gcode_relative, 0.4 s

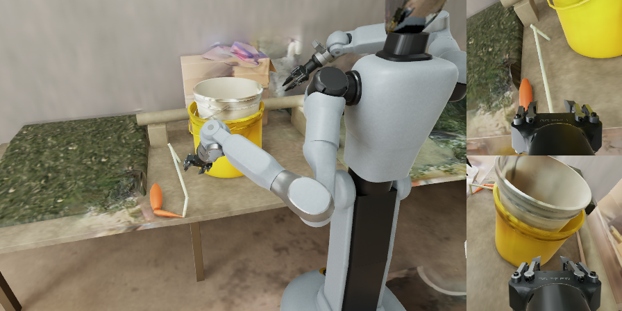R 558 123 335, 23 70 -68, 94 2 33, 36. L 202 615 157, 59 27 -76, -4 -93 -36, 52. Camera -786 654 809, 84 -17 -51, -21 -98 -1

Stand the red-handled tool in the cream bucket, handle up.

T1 G91 G1 X0.0 Y0.0 Z0.0 A0.0 B0.0 C0.0 S36.1
T2 G91 G1 X-15.7 Y3.4 Z-10.2 A-1.0 B0.6 C4.2 S52.3
